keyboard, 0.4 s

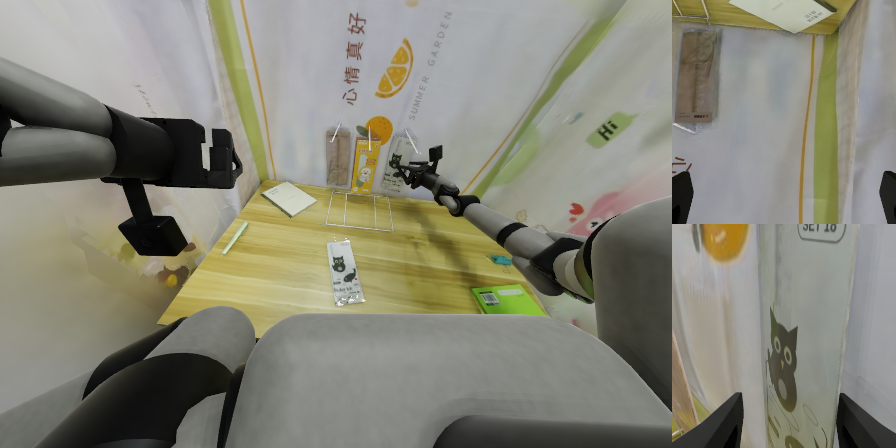R 271 342 643, -62 -1 78, 78 0 62, 45. L -186 149 256, 1 61 79, -100 1 1, 89. Base. Camera 511, 3 72 70, 100 -5 0

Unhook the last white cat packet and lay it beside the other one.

R> a4 r1 w3
